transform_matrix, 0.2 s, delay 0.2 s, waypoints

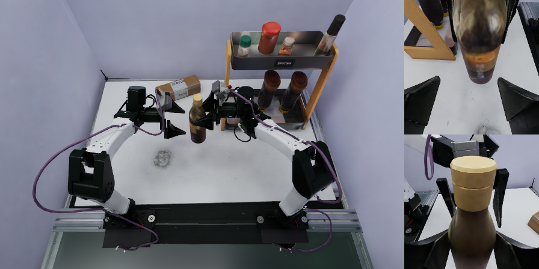R 323 40 269, 3 100 -2, 100 -3 -6, 58. L 334 92 219, 9 -98 -16, -100 -9 -2, 95. Camera -161 19 949, 51 0 -86, 0 -100 0
right matrix: 0.060 0.998 0.033 0.323 0.022 -0.034 0.999 0.040 0.998 -0.059 -0.023 0.269; gripper: 0.058
left matrix: -0.006 -0.996 0.091 0.334 -0.160 -0.089 -0.983 0.092 0.987 -0.020 -0.159 0.219; gripper: 0.095

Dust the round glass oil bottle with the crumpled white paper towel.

right matrix: 0.255 0.953 0.166 0.315 -0.071 -0.153 0.986 0.031 0.964 -0.263 0.029 0.261; gripper: 0.019
left matrix: 0.188 -0.967 0.172 0.312 -0.300 -0.223 -0.928 0.131 0.935 0.123 -0.332 0.197
